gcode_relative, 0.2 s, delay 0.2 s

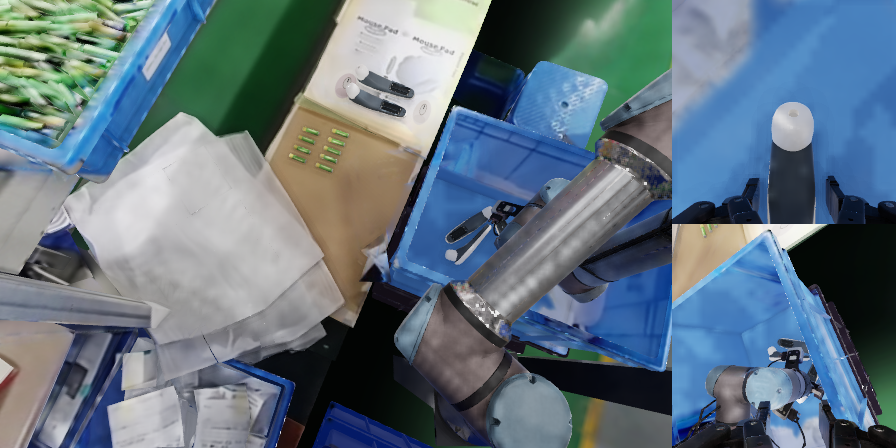R 502 -49 245, -27 35 -90, 64 -63 -44, 42. L 364 11 -214, -12 -4 -99, -36 93 1, 57. Camera 103 494 903, 27 1 -96, 1 -100 -1

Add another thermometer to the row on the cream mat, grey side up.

T1 G91 G1 X0.0 Y0.0 Z0.0 A0.0 B0.0 C0.0 S42.4
T2 G91 G1 X0.3 Y-0.3 Z0.0 A0.0 B0.0 C0.0 S16.7
